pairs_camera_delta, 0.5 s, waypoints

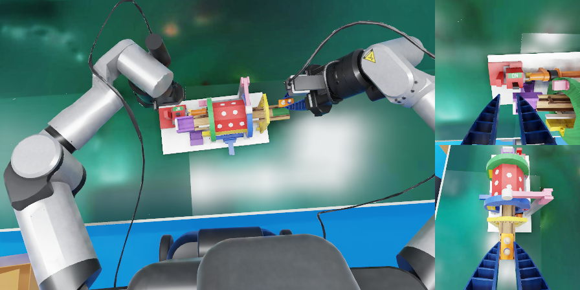R 190 -114 879, -53 19 83, -13 -98 14, 20. L -142 -119 954, 6 14 99, 99 -14 -4, 24. Camera 1071, 0 -15 -99

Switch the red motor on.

R: position x=-9 y=+11 z=+68 rotation rx=-0.6 ry=-0.7 rz=+0.8 grip=-6 | L: position x=+22 y=+15 z=+16 rotation rx=-0.6 ry=-3.3 rz=+1.8 grip=-1
